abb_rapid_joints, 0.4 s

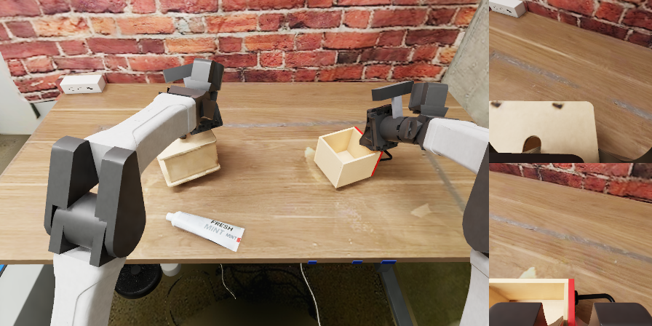R joints -11 126 97 -9 -27 -19, 579 -293 93, 78 31 -54, 37 -93 0, 10. L joints -16 133 119 -28 -32 -27, 592 152 127, 75 33 -57, 42 -91 2, 61. Camera 2 17 608, 70 1 -72, 1 -100 0
T_ROB_R: MoveAbsJ [-10.6,125.9,97.1,-8.7,-26.5,-19.2], vmax, fine, tool0;
T_ROB_R: g_MoveTo 10.1;
T_ROB_L: MoveAbsJ [-16.2,133.0,119.1,-28.4,-32.1,-27.5], vmax, fine, tool0;
T_ROB_L: g_MoveTo 61.3;

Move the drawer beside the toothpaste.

T_ROB_R: MoveAbsJ [-8.8,99.1,67.6,1.7,-9.0,-6.3], vmax, fine, tool0;
T_ROB_R: g_MoveTo 0.0;
T_ROB_L: MoveAbsJ [-23.8,121.2,102.9,-8.9,-11.3,-7.2], vmax, fine, tool0;
T_ROB_L: g_MoveTo 20.4;
